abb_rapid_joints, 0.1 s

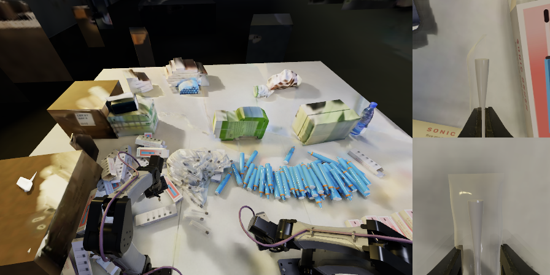R joints 60 68 23 -35 11 47, 118 -174 16, 25 5 -97, 19 -98 0, 26. L joints -6 96 62 -45 -10 -31, 334 300 82, 22 14 -96, 44 -90 -3, 2. Camera -98 61 882, 70 -2 -71, -5 -100 -2
T_ROB_R: MoveAbsJ [59.5,68.2,22.5,-34.5,11.1,47.2], vmax, fine, tool0;
T_ROB_R: g_MoveTo 25.9;
T_ROB_L: MoveAbsJ [-6.3,95.7,62.1,-44.5,-9.6,-31.4], vmax, fine, tool0;
T_ROB_L: g_MoveTo 2.1;

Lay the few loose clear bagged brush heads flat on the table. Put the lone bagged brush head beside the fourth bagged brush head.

T_ROB_R: g_MoveTo 25.8;
T_ROB_L: MoveAbsJ [-8.5,91.0,56.1,-40.9,-5.2,-18.2], vmax, fine, tool0;
T_ROB_L: g_MoveTo 0.0;
